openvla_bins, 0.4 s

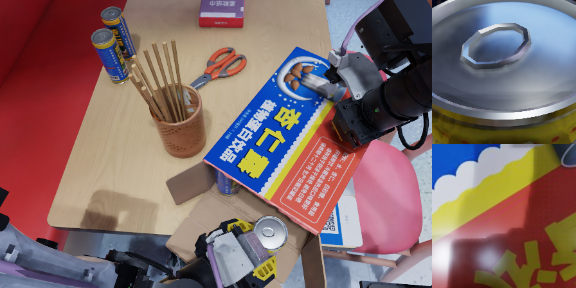R 215 -27 503, -10 22 97, 91 -37 17, 0. L 67 161 481, 82 -30 49, 53 73 -43, 50. Camera 581, -5 -51 -86

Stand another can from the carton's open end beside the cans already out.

129 129 129 126 129 127 0 128 128 128 128 128 128 91
